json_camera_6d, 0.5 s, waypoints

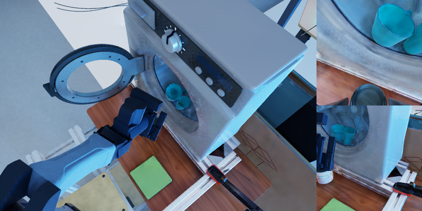R -32 57 793, 42 -29 86, 84 48 -25, 74. Camera 791, 0 -46 -89
{"arm": {"position": [-0.032, 0.057, 0.793], "rotation": [0.338, -0.827, -0.449, 0.843, 0.478, -0.247], "gripper": 0.074}}

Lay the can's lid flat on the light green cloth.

{"arm": {"position": [-0.032, 0.057, 0.793], "rotation": [0.337, -0.831, -0.442, 0.844, 0.475, -0.249], "gripper": 0.062}}
